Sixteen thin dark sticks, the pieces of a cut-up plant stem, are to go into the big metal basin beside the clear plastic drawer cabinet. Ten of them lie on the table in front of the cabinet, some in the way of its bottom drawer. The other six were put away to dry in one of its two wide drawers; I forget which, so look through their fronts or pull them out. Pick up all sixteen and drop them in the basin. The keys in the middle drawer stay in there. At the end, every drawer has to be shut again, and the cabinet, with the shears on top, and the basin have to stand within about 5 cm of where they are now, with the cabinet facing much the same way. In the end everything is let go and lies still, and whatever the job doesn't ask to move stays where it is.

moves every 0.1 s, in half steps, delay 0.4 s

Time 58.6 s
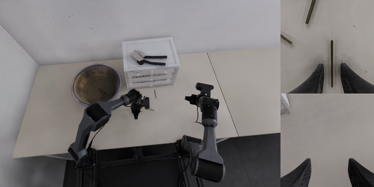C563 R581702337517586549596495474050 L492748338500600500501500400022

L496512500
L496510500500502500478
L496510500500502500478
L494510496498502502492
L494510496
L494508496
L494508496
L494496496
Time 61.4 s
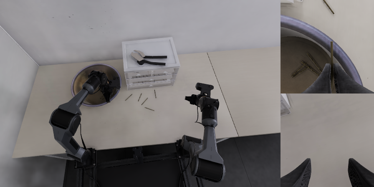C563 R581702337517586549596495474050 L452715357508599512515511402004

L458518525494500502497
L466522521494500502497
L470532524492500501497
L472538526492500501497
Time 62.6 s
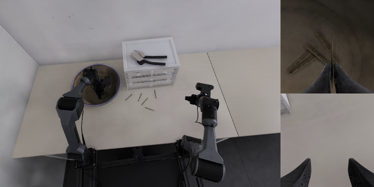C563 R581702337517586549596495474050 L435736367506600497518495402004

L495496516502500500497
L493494515
L493490513
L495486512
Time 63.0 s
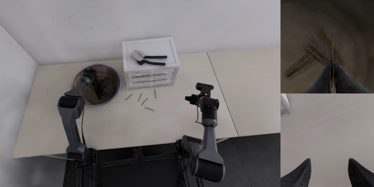C563 R581702337517586549596495474050 L433740368506600495518494402004

L495482512
L497480510
L497480510
L497480510
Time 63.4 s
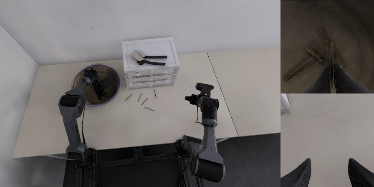C563 R581702337517586549596495474050 L433742369506600494519493402004

L497482508
L498486506
L498488502
L500490500
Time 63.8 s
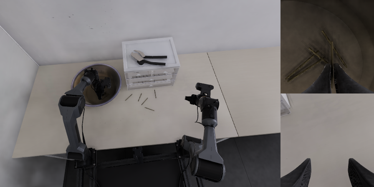C563 R581702337517586549596495474050 L433742369506600495519494402004

L500494498
hold
hold
hold
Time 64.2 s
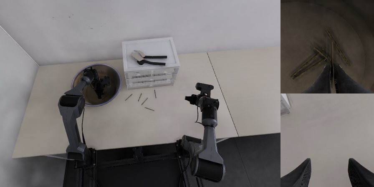C563 R581702337517586549596495474050 L433741371506600497518495402004

hold
hold
L500498500498500500522
L500498500498500500522
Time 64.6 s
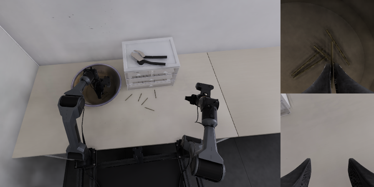C563 R581702337517586549596495474050 L433740371506600497518495402004

L502488500500502498515
L506482500502502496500
L518452501509506491500
L530426502515510483500
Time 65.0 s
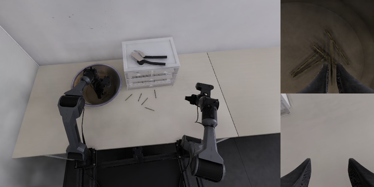C563 R581702337517586549596495474050 L433740371506600496518495402016

L548404498520514477540
L561394493522516476540
L578402480518514477540
L593414469516514479537
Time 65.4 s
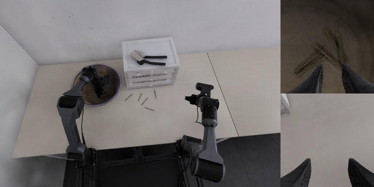C563 R581702337517586549596495474050 L434735371508600499516498401024

L599446462507510485524
L595474459501506488509
L589490461499500490500
L585506462494496494500
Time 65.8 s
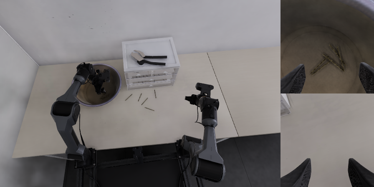C563 R581702337517586549596495474050 L442717371520597512509510401079

L585514464494492496500
L585520466494490498500
L583528468492490499500
L580534472492488503500
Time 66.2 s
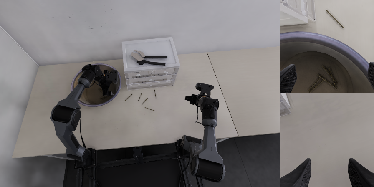C563 R581702337517586549596495474050 L457711364526596512504512401095

L578540474490488505500
L580544480492486505500
L581542484494484506500
L583542486494484506500
